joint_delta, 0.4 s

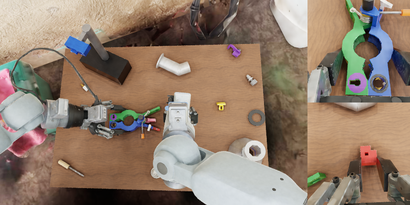R joints -47 42 -45 104 75 0 55, 373 -184 116, 61 -2 -79, -4 -100 0, 21. L joints 53 -55 19 -83 -3 4 42, 318 -20 113, 6 -76 -64, -100 -8 0, 63. Camera 147 -199 967, 26 11 -96, 3 -99 -11

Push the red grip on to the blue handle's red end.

R520456487542500441459486 L500500500500500500500486
